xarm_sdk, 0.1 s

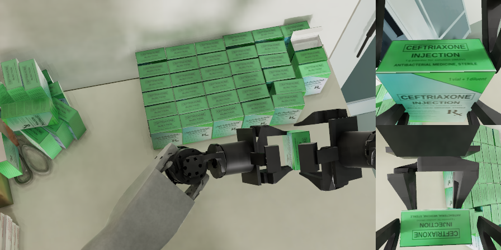R 412 -188 227, 39 50 -77, 91 -7 42, 83. L 432 -179 174, 4 -97 -26, -91 7 -40, 59. Camera 171 68 1002, 39 -8 -92, -19 -98 0
right.set_servo_cartesian([412.2, -188.3, 227.2, 151.6, -28.9, 100.0])
right.set_gripper_position(788)
left.set_servo_cartesian([432.0, -179.1, 174.4, -122.4, -61.6, -148.3])
left.set_gripper_position(559)

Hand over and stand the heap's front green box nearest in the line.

right.set_servo_cartesian([412.0, -188.9, 227.2, 151.7, -28.8, 100.2])
right.set_gripper_position(748)
left.set_gripper_position(532)
